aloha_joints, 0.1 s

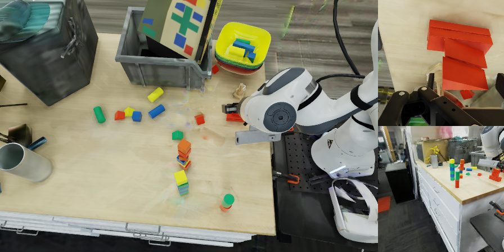R joints 2 -15 -3 -162 -60 137 126, 366 -111 78, 10 -58 -81, 99 17 0, 80. Camera 508 364 824, 4 -45 -89, -100 -8 0
[0.029, -0.270, -0.059, -2.827, -1.048, 2.391, 2.198, 0.91]

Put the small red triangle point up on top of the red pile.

[0.052, -0.325, -0.050, -2.825, -0.982, 2.344, 2.138, 0.91]
